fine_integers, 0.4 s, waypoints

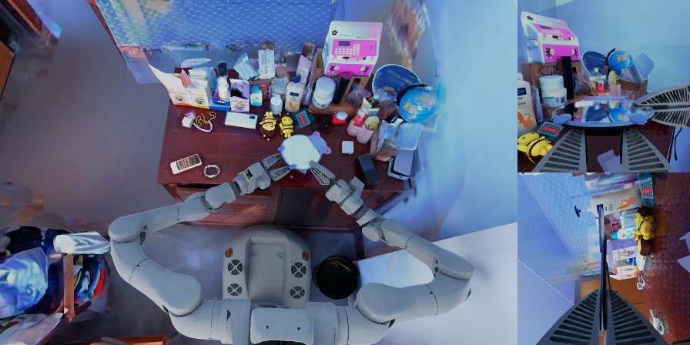R 539 -143 156, 70 71 5, -12 18 -98, 6. L 557 -49 151, 56 -81 -19, -82 -57 -1, 47. Camera 77 51 1323, 34 1 -94, 4 -100 0
53912,-14323,15649,-13526,7346,-4485,602,55743,-4873,15144,18129,-9632,15104,4686

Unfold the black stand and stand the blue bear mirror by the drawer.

53934,-14327,15675,-13537,7344,-4454,0,56207,-5729,10654,16667,-8782,16270,4030
